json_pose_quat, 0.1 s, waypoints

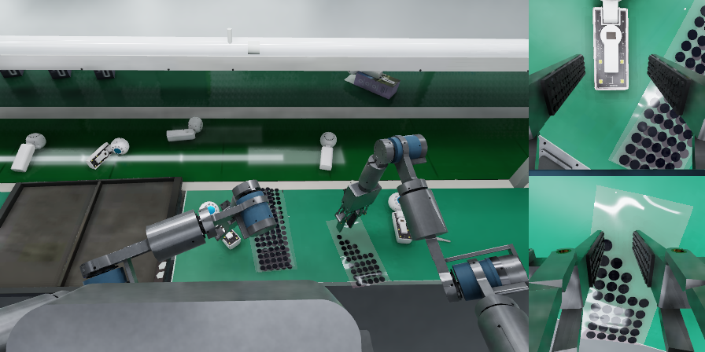R 567 -315 48, 8 4 -100, 37 -93 -1, 29. L 544 42 67, 32 16 -93, 61 -79 8, 64. Camera -8 -28 940, 66 -3 -75, -3 -100 2
{"right": {"position": [0.567, -0.315, 0.048], "rotation": [0.011, -0.981, -0.188, -0.044], "gripper": 0.029}, "left": {"position": [0.544, 0.042, 0.067], "rotation": [0.021, -0.928, -0.326, -0.181], "gripper": 0.064}}

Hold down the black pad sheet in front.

{"right": {"position": [0.563, -0.309, 0.037], "rotation": [0.013, -0.981, -0.187, -0.043], "gripper": 0.031}, "left": {"position": [0.543, 0.041, 0.059], "rotation": [0.021, -0.928, -0.327, -0.178], "gripper": 0.066}}
